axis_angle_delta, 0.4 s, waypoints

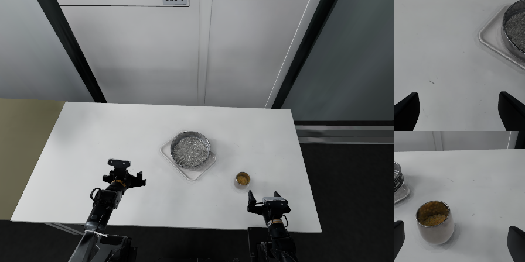R 203 -276 156, 92 7 -39, 4 -99 -9, 100. L 260 272 190, 70 -3 -71, -7 -100 -2, 77. Camera -93 0 1058, 55 1 -83, 3 -100 2

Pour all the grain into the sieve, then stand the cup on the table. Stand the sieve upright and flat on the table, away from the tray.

right position: 1.9 1.4 0.0; rotation: -0.51 0.16 0.84 4.5
left position: 5.5 -2.8 -0.7; rotation: -0.02 0.95 -0.32 7.7; gripper: 7.0
